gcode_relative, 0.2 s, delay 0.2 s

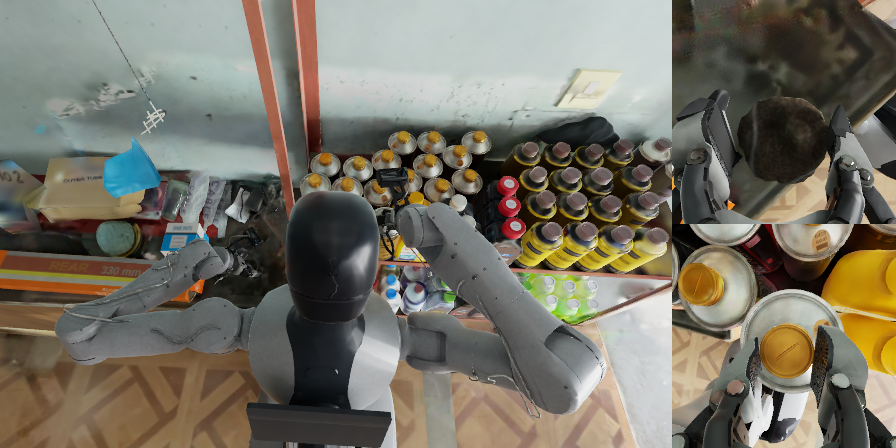R 299 -141 493, 54 23 -81, 25 -96 -10, 38. L 283 277 139, 30 -34 -89, -73 -69 2, 67. Camera -182 -29 1331, 47 2 -88, 5 -100 1

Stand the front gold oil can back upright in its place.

T1 G91 G1 X-0.2 Y0.0 Z-8.7 A-0.1 B0.2 C0.0 S0.0
T2 G91 G1 X-7.6 Y1.1 Z-18.6 A2.0 B1.3 C0.2 S27.0
